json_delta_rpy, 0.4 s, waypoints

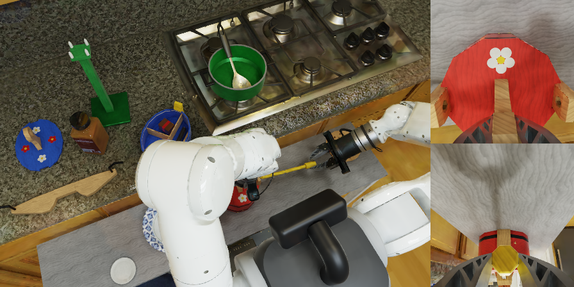R 258 -281 -14, 13 78 -61, -99 17 0, 18. L 297 -30 14, 15 -2 -99, 17 99 1, 14. Camera 1 194 977, 42 -20 -89, -43 -90 0

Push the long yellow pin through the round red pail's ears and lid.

{"right": {"position": {"x": 15.2, "y": 91.8, "z": 0.8}, "rotation": {"roll": 0.0, "pitch": -0.1, "yaw": 0.2}, "grip": 0.01}, "left": {"position": {"x": -0.5, "y": 0.9, "z": -1.5}, "grip": 0.00}}
